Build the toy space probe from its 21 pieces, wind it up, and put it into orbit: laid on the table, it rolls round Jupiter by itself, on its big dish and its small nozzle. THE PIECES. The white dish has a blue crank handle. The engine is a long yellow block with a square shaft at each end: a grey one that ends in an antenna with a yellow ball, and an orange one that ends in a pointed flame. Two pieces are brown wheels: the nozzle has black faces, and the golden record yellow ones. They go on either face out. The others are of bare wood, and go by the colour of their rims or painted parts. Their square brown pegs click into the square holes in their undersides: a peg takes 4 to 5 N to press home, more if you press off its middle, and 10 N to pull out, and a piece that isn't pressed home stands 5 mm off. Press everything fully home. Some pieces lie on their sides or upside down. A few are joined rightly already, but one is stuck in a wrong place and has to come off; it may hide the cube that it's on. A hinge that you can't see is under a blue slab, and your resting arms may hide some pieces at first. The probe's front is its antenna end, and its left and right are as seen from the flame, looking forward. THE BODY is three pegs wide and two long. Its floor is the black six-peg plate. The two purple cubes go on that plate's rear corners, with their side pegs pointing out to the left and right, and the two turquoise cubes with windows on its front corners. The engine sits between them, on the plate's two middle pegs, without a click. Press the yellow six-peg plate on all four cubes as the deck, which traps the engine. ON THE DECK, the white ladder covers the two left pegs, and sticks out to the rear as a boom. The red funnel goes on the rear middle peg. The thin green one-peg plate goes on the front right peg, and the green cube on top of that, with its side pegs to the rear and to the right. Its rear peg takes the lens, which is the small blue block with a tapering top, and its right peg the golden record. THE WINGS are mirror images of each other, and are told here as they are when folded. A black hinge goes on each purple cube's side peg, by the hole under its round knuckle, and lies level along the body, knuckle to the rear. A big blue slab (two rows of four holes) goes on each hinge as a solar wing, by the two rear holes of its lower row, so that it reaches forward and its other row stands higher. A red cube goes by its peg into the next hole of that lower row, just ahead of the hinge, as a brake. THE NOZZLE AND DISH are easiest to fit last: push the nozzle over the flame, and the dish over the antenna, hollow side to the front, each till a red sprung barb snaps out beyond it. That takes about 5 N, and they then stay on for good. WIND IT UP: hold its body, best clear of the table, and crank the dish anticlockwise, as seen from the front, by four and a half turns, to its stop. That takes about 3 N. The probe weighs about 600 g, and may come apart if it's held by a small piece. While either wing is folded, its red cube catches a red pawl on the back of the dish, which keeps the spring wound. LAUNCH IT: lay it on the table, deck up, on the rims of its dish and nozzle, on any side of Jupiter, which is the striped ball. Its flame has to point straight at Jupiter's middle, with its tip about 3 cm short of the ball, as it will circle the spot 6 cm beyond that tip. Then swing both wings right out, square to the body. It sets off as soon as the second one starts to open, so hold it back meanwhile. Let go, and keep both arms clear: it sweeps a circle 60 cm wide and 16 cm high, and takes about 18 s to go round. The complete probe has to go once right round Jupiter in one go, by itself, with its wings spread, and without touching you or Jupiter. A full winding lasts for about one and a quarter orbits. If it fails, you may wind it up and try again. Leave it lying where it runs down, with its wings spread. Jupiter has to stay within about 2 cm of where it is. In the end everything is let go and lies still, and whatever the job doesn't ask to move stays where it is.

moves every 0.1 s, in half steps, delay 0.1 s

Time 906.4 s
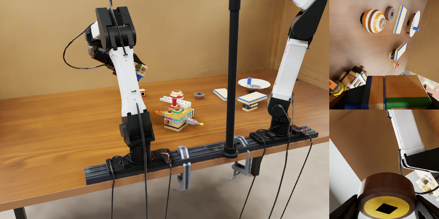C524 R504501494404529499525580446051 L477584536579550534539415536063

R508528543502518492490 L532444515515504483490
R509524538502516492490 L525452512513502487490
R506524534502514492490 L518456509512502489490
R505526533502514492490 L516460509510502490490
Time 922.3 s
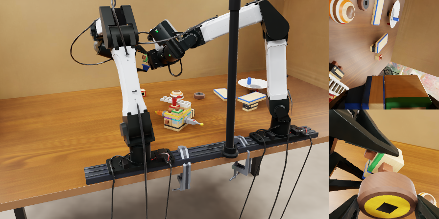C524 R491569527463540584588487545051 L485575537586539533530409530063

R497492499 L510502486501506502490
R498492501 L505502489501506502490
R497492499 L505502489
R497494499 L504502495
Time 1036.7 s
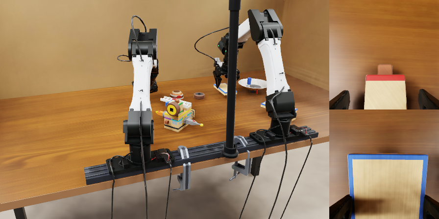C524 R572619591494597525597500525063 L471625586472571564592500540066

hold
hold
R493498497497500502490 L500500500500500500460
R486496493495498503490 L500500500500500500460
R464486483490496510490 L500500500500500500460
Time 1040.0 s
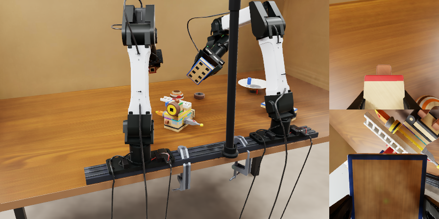C524 R533583529436555447575560472063 L487590569508573567599488502031

R505446451474522525490 L560466421497538485490
R508452458478522525490 L553472425498534487490
R514466467485524525490 L555472421497536485490
R523480470488526525490 L558474415496538483490
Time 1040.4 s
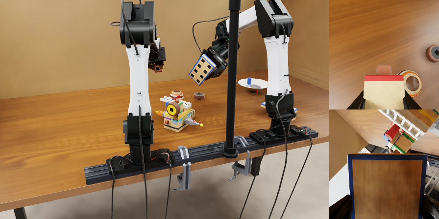C524 R534580521430545445570560460063 L493587561521574564598482488031

R525484473487524521490 L554476420497536485490
R523486477492520517490 L556474419499536484490
R521492481498518518490 L559478412499538481490
R519492485498516516490 L554482415498534482490
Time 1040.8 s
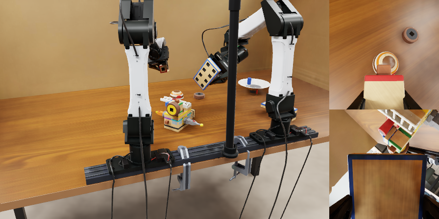C524 R538583516422538450562562451063 L499584551536574557593475473031

R515488490500514514490 L556480411498536479490
R509484496502512513490 L556480409497538478490
R508482497501510512490 L552482414498534479490
R504478499501510512490 L552480414499536477490
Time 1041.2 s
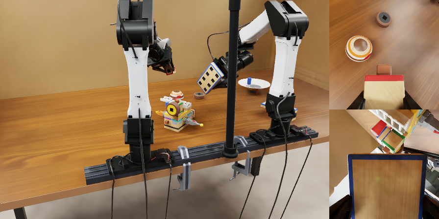C524 R541586513419536454558563449063 L506583540550572547585467460031

R502476503501508512490 L554480405499536474490
R501472504502508511490 L550482413498532475490
R499472506502506511490 L550480410498534472490
R499472506501506509490 L551482405496534469490
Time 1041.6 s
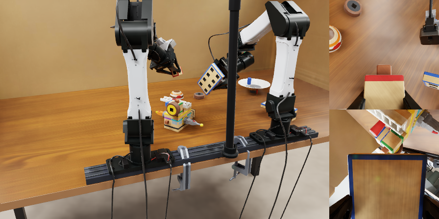C524 R542586513418536454557564448063 L513582528565567536573456448031

R499474506502506511490 L544484415498530472490
R499474506502506511490 L545484416496530469490
R499474506502506511490 L543486418495530467490
R499474506501506509490 L539490425494526470490
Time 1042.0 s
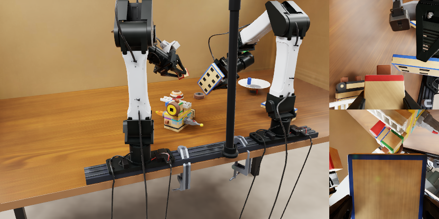C524 R542586513418536454557564448063 L518581518577559524560446441031

R499474506501506509490 L537490434494522470490
R499474506502506511490 L533490439493520468490
R499474506502506511490 L533492441490518471490
R499474506502506511490 L525490454494514477490
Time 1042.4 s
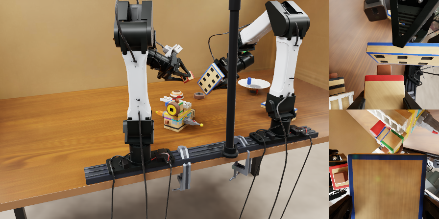C524 R542586513418536454557564448063 L522582511585550514547437438031

R499474506501506509490 L525494462493512478490
R499474506502506511490 L525500466489510481490
R499474506502506511490 L526506468488510482490
R499474506502506511490 L522506473487508485490
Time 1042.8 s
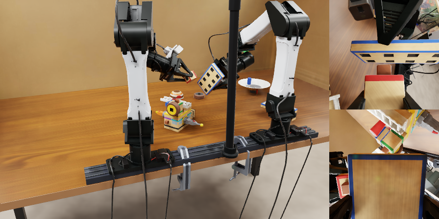C524 R542586513418536454557564448063 L524581509589544511540433438031

R499474506501506509490 L525506476488508486490
R499474506501506509490 L527504479489506488490
R499476506501506509490 L525504480490506490490
R499478506501506509490 L521504478487506492490
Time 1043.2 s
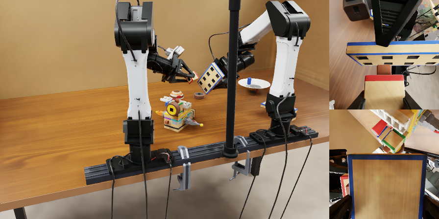C524 R542586513418535455556564448063 L526581509591541509537431438031

R501480504501506509490 L520504479487504492490
R499480503500506507490 L517502479490504492490
R499482503500504507490 L514500478491504494490
R501482502499504506490 L513502477491504494490
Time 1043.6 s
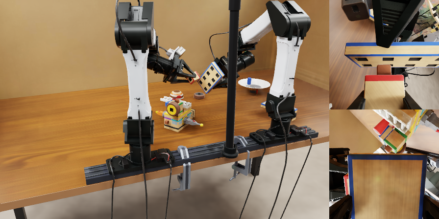C524 R542585513417534456555565447063 L527582509591540508536430439031

R499484503502504506490 L513502477493504493490
R499484503502504506490 L513502477493504493490
R499484503502504506490 L513502477491504494490
R501484502499504506490 L513502477491504494490
R501484502499504506490 L513502477491506494490
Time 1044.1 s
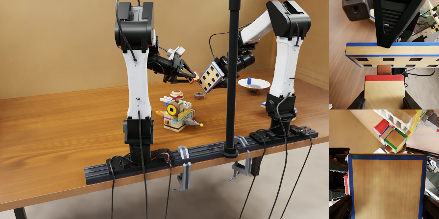C524 R542585513417534456555565447063 L527582510591540508536430439031

R499484503502504506490 L513502477493506493490
R499484503502504506490 L513500477493506493490
R499484503500504507490 L513500477494506495490
R501484502499504506490 L513500477494506495490
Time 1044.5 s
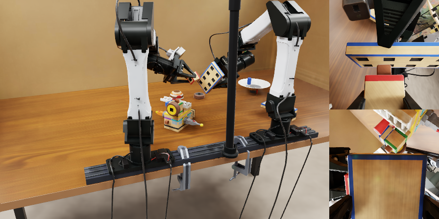C524 R542585513417534456555565447063 L527582510591540508536429439031

R501484502502504506490 L513500477494504495490
R499484503502504506490 L517500472492506491490
R499484503502504506490 L520500465489508491490
R501484502499504506490 L521500464488508489490
R501484502499504506490 L518502466489506491490
R499484503502504506490 L516502470490506492490
R499484503502504506490 L510500479494504495490
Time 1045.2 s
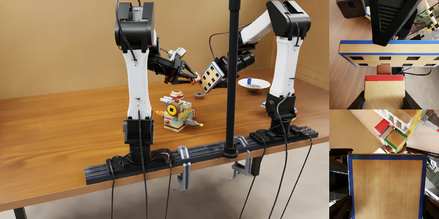C524 R542585513417534456555565447063 L528582508592539506534428440031

R499484503502504506490 L504498485498502497490
R501484502499504506490 L504498488
R501484502499504506490 L504498488
R499484503502504506490 L505498487
R499484503502504506490 L505498487
R499484503502504506490 L505498487
R501484502499504506490 L505498487
R501484502499504506490 L505498487
R499484503502504506490 L505498487
R499484503502504506490 L505498487
R501484502502504506490 L504498488
R501484502499504506490 L504498488
R501484502500504507490 L504498488
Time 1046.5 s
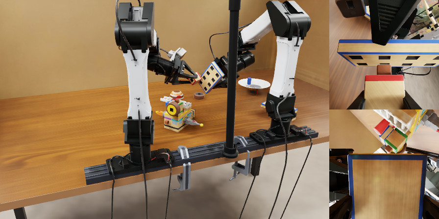C524 R542585513417534456555565447063 L528582508592538506534427440031

R499484503502504506490 L504498488
R499484503502504506490 L504498488
R501484502501504504490 L504500488
R501484502501504504490 L503498491
R501484502502504506490 L503496493
R501484502502504506490 L503494493
R501484502502504506490 L503496493
R501484502501504504490 L501496494
R501486502499504506490 L501496494
R501486502502504506490 L502494496
R499486503502504506490 L502494496
R501486502499504506490 L502494496
R501484502499504506490 L502494496
R501484502502504506490 L502494496
R497484502500504507490 L502494496
R494484502498504508490 L502496496
R487482499497506509490 L502496496
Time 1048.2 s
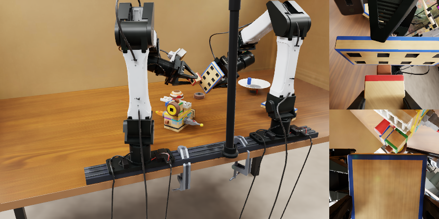C524 R541585513417534456555565447063 L528582507593537505533426441031

R483480497494506509490 L502498496
R488478493493506507490
R488478489492504506490
R488480489493502507490
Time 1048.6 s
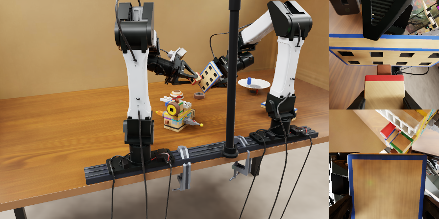C524 R540585514415533458552566446063 L528582507593537505533427440031

R490480490492502506490
R493482490495500506490
R496482491497500507490
R496482491497500507490
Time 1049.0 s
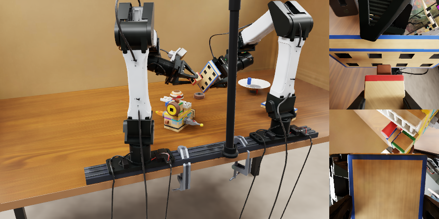C524 R539585514415532459551565444063 L529582507593537505532427440031

R496482491497500507490
R497482492499500506490
R497482492500500507490
R497482492500500507490
R497484492500500507490
R497484492500500507490
R497484492500500507490
R496482493500500507490
R496482493500500507490
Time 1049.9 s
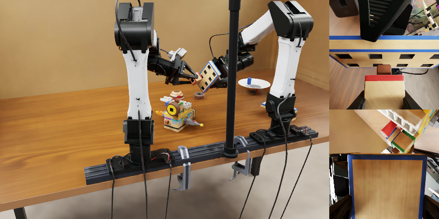C524 R539585514414531459551565444063 L529582507593537505532427440031

R496484493
R497488495
R498490494
R498490494
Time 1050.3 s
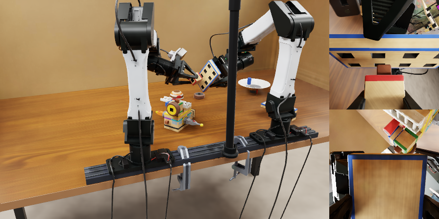C524 R539584514414530459550566444063 L529582507593537505532427440031

R498490494
R497490495
R497490495
R497492495
R499492496
R499494496
R498494497
R498494497
R498494497
R499494496
R499494496
R498494497
R498492497
R498492497
R499492496
R499492496
R500492493
R500492493499498503490
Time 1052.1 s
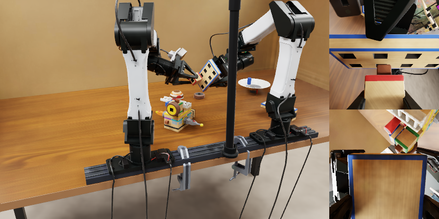C524 R539583513414530459550566444063 L529582507593537505532427440031

R502492492
R500492493502496503490
R498492494502496503490
R497492495503496505490
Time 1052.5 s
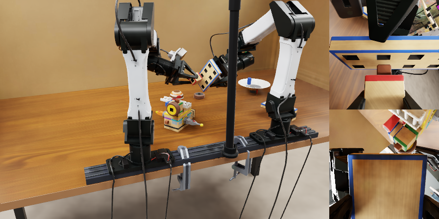C524 R539583513414530459550565443063 L529582507593537505532427440031

R495492496502496503490
R494494495
R492494496
R492494496501496502490
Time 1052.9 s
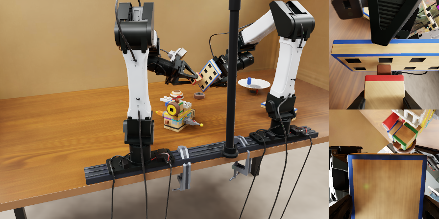C524 R539583512415530457551566445063 L529582507593537505532427440031

R492494496
R491494497
R491494497501496502490
R492494496
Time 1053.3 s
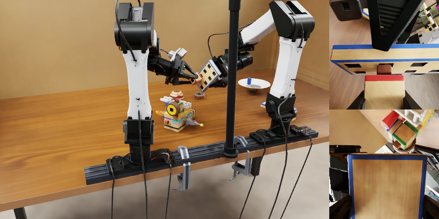C524 R538583511415530456551566446063 L529582507593537505532426441031

R492494496
R491494494498496501490
R493494493
R494494495
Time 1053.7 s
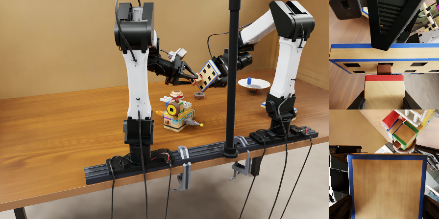C524 R538583511415530456551566446063 L529582506593537504533426441031

R492494496
R492494496
R492494496
R492494496
R492494496
R492494496
R492494496
R492494496
R492494496
R492494496
R492494496
R494494495497500502490
R493492493495502503490
R494494492
R498494489494502502490
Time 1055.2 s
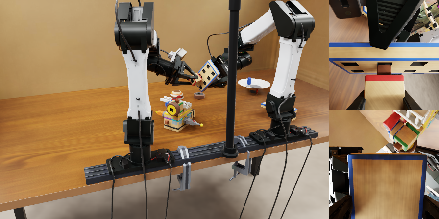C524 R537583512415530457551566445063 L529582506592538504533426441031

R498496487
R498498482494498502490
R497498485
R497500485496498501490
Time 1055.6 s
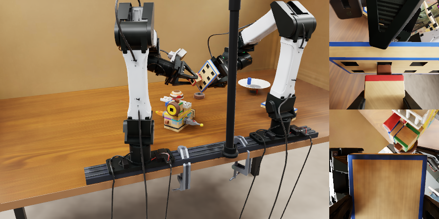C524 R537583512415530458551566444063 L528583506592538505533426441031

R497500485
R498500482
R496496483 L501496502
R496494483498496504490 L501496502
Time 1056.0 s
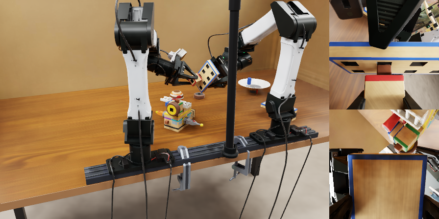C524 R537583512414530458551565443063 L528583506592538505534426441031

R497494485498496504490 L501496502
R497494485498496504490 L501496502
R495494486498496504490 L501496502
R495494486499496506490 L501496502
R495494486499496506490 L501496502
R495494486498496504490 L501496502
R496494483498496504490 L501496502
R496494483498496504490 L501496502
R496494483498496504490 L501496502
R496494483498496504490 L501496502
R497494485498496504490 L501496502
R497494485498496504490 L501496502
R495494486498496504490 L501496502
R497494488499496506490 L501496502
R496492491 L501496502
R498490494499498506490 L501496502
R499490498498500504490 L501496502
R501488502499502506490 L501496502
R503486505 L501496502
R508486504501504504490 L501496502
R512488507503506508490
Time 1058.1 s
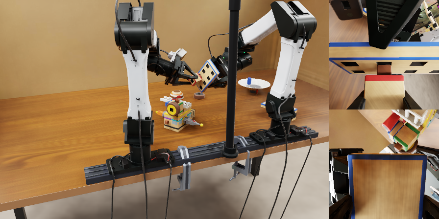C524 R537583511414530458550564443063 L529582506592538504533426441031

R511488509504506507490
R512490507504504507490
R511492505503504505490
R510494508503504505490 L499504503
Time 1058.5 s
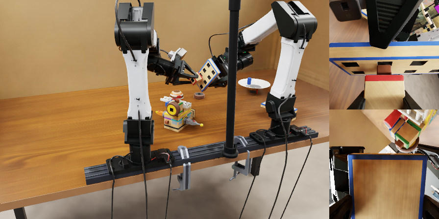C524 R538582511414528458550565443063 L529582506593536504531426441031

R508494509502506503490 L499504503
R508494509502506503490 L498504501
R507496507502506503490 L498504501
R507496507 L498504501
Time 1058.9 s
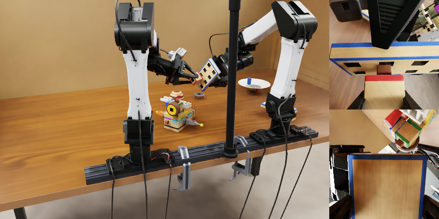C524 R538582511414528458549566443063 L529582506593536504531426441031

R507496507 L498504501
R507498507 L498504501
R507498507 L498504501
R507498507 L498504501
R507498507 L498504501
R509498506 L498504501
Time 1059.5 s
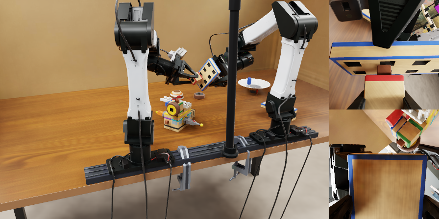C524 R538582511413528458549566443063 L529582506593536504531426441031

R507498507 L498504501
R506500505
R505500504
R505500504
